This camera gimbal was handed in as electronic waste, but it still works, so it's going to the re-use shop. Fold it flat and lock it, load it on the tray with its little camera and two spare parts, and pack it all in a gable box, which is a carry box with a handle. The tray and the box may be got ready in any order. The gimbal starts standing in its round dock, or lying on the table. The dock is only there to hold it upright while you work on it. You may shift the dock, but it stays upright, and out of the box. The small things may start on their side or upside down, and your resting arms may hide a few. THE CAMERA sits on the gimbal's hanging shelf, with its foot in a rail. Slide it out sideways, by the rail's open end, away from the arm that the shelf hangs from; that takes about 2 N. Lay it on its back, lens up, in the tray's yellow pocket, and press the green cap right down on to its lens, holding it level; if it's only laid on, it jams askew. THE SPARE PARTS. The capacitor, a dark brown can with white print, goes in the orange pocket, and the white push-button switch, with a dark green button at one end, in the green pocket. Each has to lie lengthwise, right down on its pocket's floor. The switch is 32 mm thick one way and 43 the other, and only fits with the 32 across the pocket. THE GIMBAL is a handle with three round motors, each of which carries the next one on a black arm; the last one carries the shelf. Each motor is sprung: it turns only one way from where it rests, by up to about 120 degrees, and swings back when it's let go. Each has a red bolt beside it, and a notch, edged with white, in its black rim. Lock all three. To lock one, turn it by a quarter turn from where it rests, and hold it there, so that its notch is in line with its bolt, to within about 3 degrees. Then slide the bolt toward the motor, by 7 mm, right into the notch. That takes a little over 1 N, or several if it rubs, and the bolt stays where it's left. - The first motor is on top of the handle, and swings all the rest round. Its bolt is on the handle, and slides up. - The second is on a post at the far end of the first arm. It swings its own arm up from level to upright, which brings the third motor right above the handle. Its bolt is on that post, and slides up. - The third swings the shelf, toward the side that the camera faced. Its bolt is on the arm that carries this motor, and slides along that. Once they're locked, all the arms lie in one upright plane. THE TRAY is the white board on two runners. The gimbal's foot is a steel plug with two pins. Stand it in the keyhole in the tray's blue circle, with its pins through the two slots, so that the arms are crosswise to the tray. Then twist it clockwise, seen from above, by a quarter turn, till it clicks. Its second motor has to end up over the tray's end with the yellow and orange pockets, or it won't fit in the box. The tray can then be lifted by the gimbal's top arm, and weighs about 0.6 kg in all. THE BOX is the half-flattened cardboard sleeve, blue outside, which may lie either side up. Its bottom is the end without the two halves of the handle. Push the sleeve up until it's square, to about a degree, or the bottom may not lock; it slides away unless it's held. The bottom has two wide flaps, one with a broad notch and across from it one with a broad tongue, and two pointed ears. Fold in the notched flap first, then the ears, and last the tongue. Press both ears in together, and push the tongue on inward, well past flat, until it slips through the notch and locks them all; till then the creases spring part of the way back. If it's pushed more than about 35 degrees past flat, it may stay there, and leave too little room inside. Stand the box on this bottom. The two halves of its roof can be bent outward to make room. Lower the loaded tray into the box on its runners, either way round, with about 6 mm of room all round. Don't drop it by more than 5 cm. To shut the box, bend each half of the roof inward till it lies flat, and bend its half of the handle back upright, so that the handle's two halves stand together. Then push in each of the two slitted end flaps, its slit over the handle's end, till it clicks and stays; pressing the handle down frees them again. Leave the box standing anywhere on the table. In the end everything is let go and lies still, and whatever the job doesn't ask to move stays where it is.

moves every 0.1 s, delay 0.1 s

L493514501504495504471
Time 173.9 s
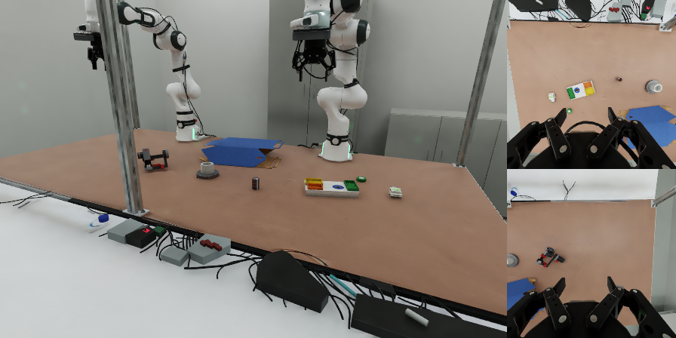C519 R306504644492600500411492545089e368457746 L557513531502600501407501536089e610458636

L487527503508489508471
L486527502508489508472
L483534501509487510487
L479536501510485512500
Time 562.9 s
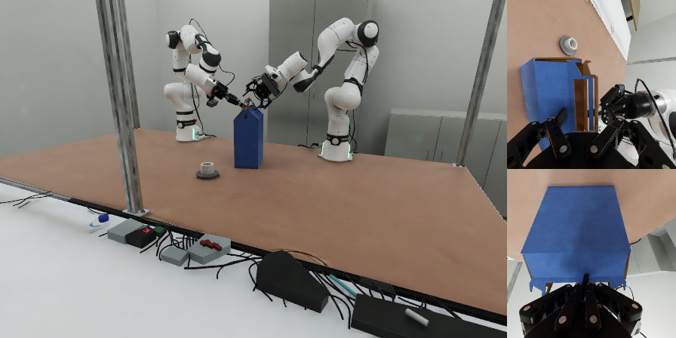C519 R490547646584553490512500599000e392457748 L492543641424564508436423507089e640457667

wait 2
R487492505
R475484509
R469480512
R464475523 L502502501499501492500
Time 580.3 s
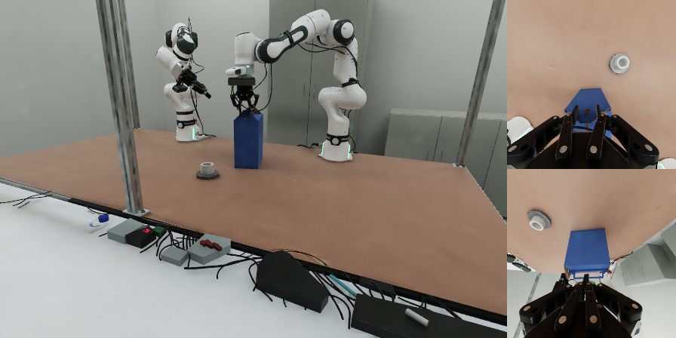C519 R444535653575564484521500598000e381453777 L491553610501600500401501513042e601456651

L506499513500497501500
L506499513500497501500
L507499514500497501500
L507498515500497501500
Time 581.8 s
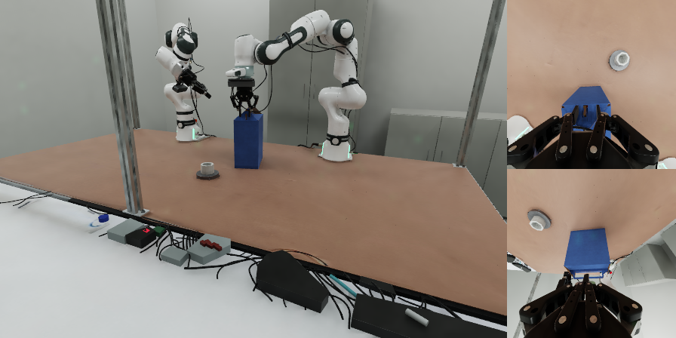C519 R444535653575564484521500598000e381453777 L491555614501600500401501514042e601456652

L507496509500497501500
L506497508
L504499506
L502501504
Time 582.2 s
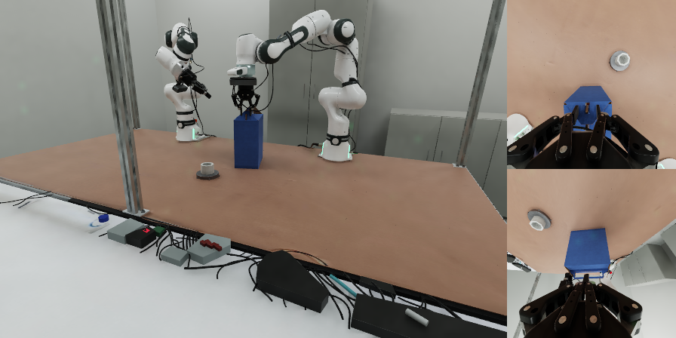C519 R444535653575564484521500598000e381453777 L493553615500600498401500511042e603456654

L500502503
L500502503
L500502503
L500502503
L500502503
L500502503
L500502503
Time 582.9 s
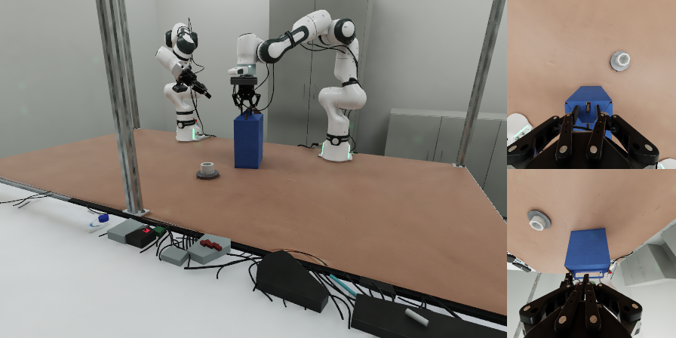C519 R444535653575564484521500598000e381453777 L493553616500600498401500511042e604456655

L500502502
L500502502
L500502501
L500502501
L500502501
L499496489
L497490477
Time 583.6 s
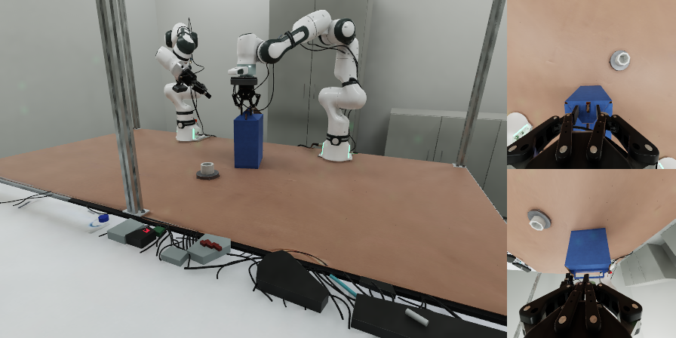C519 R444535653575564484521500598000e381453777 L493553616500600499401500511042e604456655

L496478472
L495466470
L494450479
L495439488
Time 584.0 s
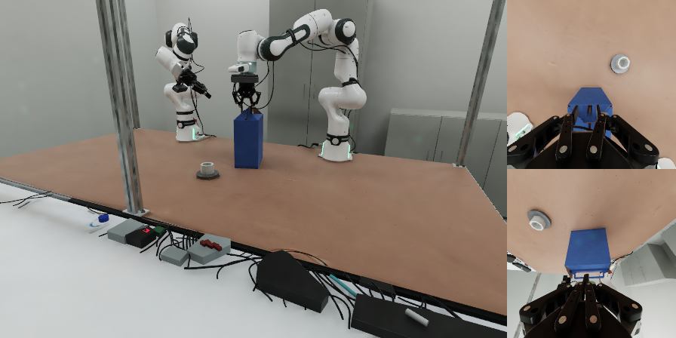C519 R444535653575564484521500598000e381453777 L493549612499600499400500509042e604456655

L496432495
L498428499
L500445498
L500465496
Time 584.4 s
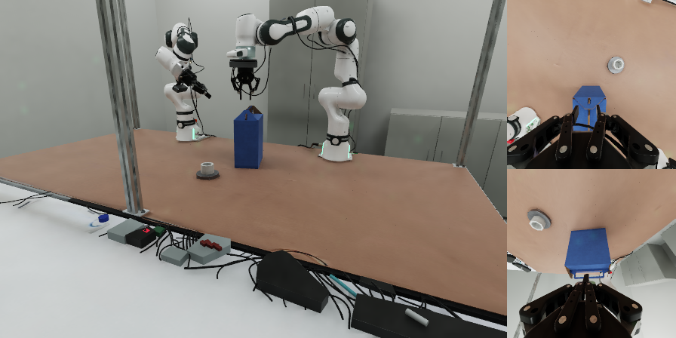C519 R444535653575564484521500598000e381453777 L492532612500600500400500509042e604455655

L500483494
L500493493
L500494493
L500494492
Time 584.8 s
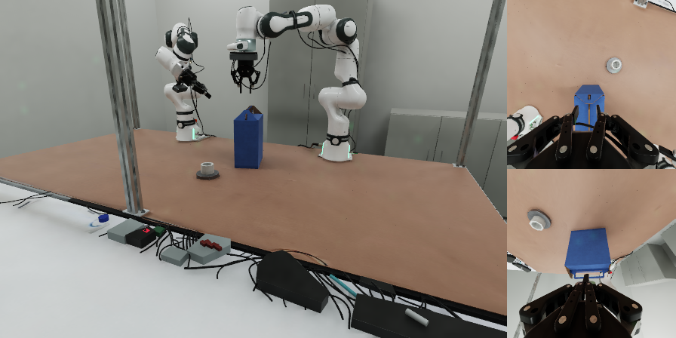C519 R444535653575564484521500598000e381453777 L492527613499600500400499509042e605455656

L499494492
L499494492
L499494492
L499494492
L498494492
L498494492
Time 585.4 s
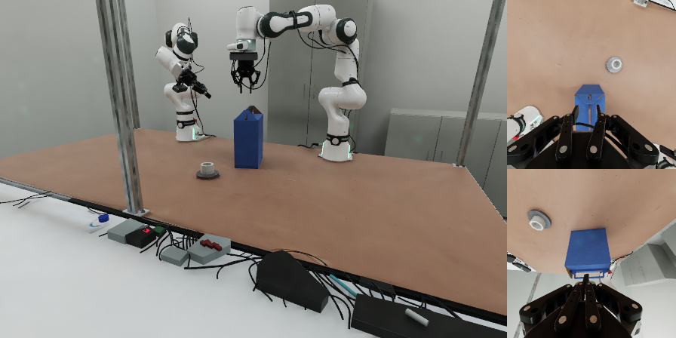C519 R444535653575564484521500598000e381453777 L493527613500600500400500510042e605455656

L498495492
L498497492
L498498492
L498498493
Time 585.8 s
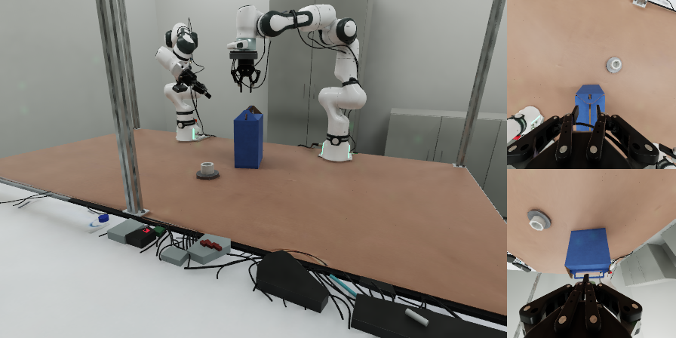C519 R444535653575564484521500598000e381453777 L493526612499600500401499510042e605455656

L498499494
L498500496
L499500497
L500500497
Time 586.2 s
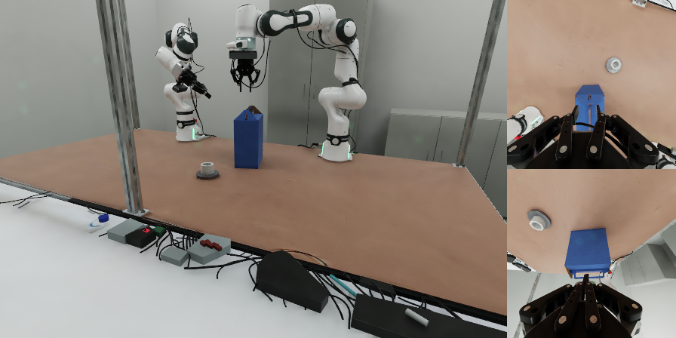C519 R444535653575564484521500598000e381453777 L492525612499600501401499511042e605455655

L500500497
L500500497
L500500497
L500500497
L500500497
R500500500500500500540 L500500497499500499540
R500500500500500500540 L501501497499500499540
R500500500500500500540 L500501498499500500540
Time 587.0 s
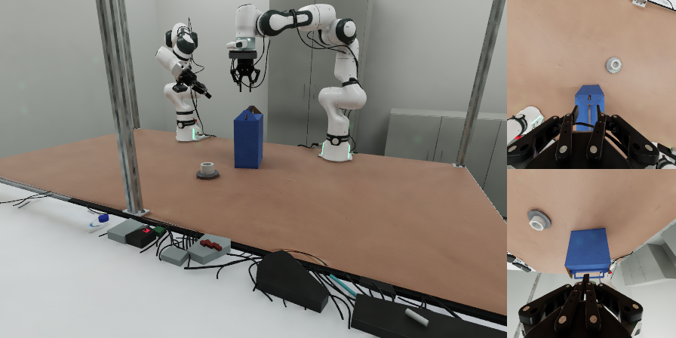C519 R444535653575564484521500598009e381453777 L492525611500600501401500511049e604455655

R500500500500500500540 L500501498499500500534
R500500500500500500540 L500500498499500500522
R500500500500500500540 L500500498499500500510
R500500500500500500536
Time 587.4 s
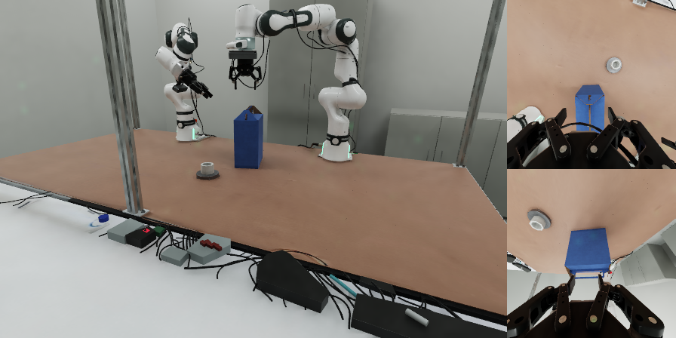C519 R444535653575564484521500598060e381453777 L492525611500600501401500511089e604455655

R500500500500500500523
R500500500500500500510
hold
hold
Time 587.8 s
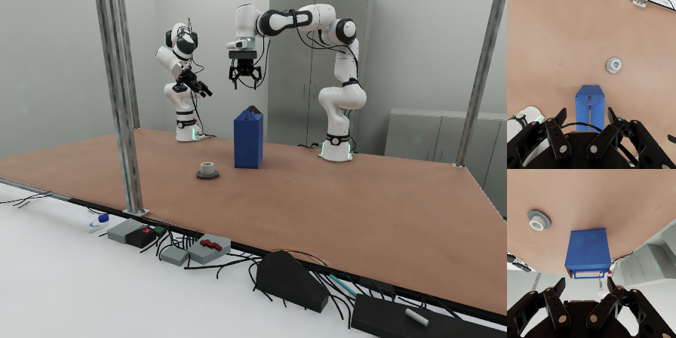C519 R444535653575564484521500598089e381453777 L492525611500600501401500511089e604455655

hold
hold
hold
hold
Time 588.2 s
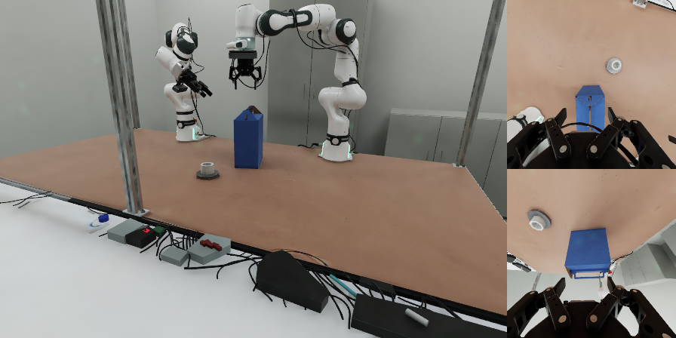C519 R444535653575564484521500598089e381453777 L492525611500600500401500511089e604455655

hold
hold
hold
hold
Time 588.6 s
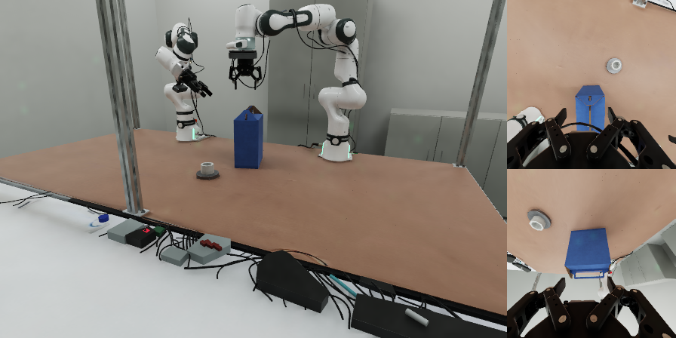C519 R444535653575564484521500598089e381453777 L492525611500600500401500511089e604455655

hold
hold
hold
hold
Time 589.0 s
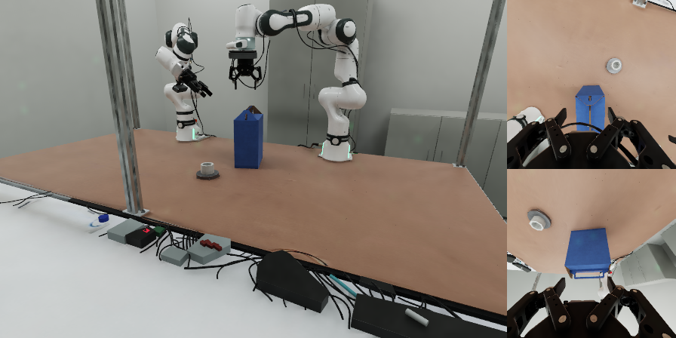C519 R444535653575564484521500598089e381453777 L492525611500600500401500511089e604455655

done
